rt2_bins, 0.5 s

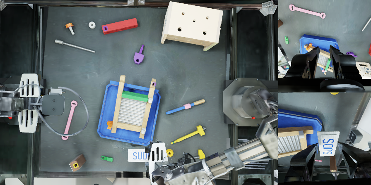R -205 -47 116, 5 23 -97, -100 0 -6, 47. L -6 250 249, 0 -25 -97, 100 0 1, 20. Camera -4 -1 859, 5 -2 -100, 1 -100 2

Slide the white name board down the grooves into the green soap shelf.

0 180 129 202 128 114 120 243 128 128 128 128 128 128 171
